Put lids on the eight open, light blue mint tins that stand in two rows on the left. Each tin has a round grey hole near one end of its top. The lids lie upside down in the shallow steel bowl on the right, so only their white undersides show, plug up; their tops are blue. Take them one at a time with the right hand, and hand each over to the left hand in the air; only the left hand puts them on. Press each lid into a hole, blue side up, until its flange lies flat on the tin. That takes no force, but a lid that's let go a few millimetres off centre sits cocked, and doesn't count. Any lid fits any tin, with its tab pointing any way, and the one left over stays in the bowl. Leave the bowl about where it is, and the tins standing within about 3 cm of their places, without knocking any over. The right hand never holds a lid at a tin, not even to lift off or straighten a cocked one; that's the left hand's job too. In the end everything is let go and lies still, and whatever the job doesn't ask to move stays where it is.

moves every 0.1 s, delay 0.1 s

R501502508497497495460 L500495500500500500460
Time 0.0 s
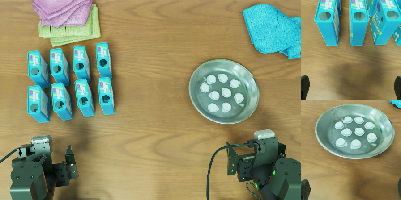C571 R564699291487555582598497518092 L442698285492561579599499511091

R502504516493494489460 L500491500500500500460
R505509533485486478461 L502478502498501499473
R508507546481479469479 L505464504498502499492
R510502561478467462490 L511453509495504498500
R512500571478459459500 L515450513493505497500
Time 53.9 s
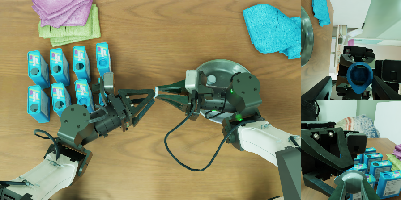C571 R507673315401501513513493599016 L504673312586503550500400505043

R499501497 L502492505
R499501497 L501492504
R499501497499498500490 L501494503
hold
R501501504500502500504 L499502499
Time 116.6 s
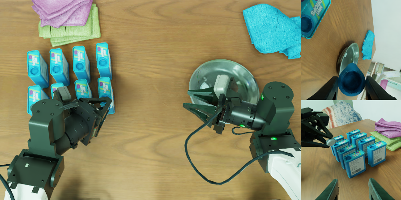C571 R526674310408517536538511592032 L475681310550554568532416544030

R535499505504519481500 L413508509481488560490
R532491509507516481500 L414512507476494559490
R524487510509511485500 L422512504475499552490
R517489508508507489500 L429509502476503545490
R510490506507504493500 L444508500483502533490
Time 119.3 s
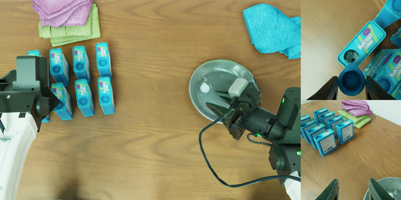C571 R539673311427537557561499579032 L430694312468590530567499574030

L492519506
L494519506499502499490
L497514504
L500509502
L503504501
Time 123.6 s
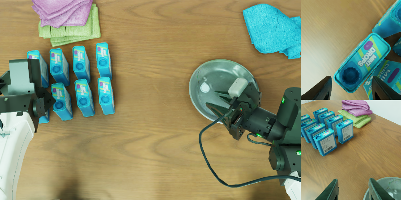C571 R539674311427537557561499579032 L426697315468588535568496573043

L540451482511524508500
L544451477510528510500
L544449477510530511500
L542447479512531510500
L535449486513527508500
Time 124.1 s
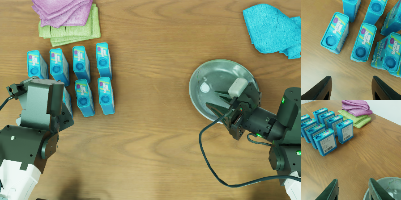C571 R539674311427537557561499579032 L444681304478583552590496543043

L528453489513523507500
L516467494510514505500
L507477498508507504500
L500484501507503502500
L499485501506501501500
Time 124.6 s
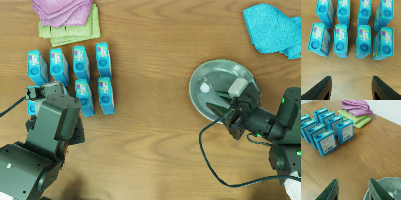C571 R539674311427537557561499579032 L454671300488578562598499520043

L499485501506501501500
L499486502506500500500
L499488501505500500500
L500492501504500500500
L501496501
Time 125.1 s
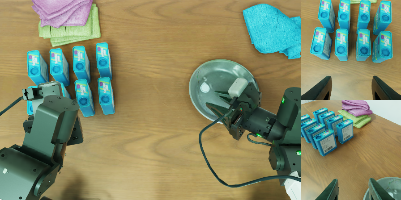C571 R539674311427537557561499579032 L453668300488575565598499519043

L501498501
hold
hold
hold
hold
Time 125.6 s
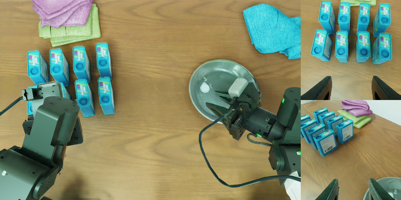C571 R539674311427537557561499579032 L453667300488574566598500519043

hold
hold
hold
hold
hold
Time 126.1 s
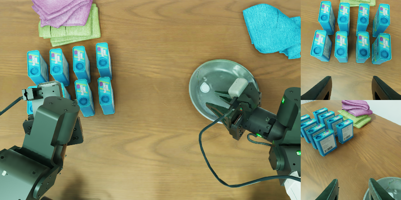C571 R539674311427537557561499579032 L454667300488574566598499519043

hold
hold
hold
hold
hold
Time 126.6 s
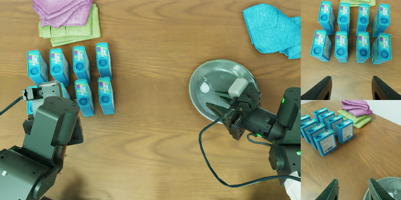C571 R539674311427537557561499579032 L454667300488574566598499519043

done
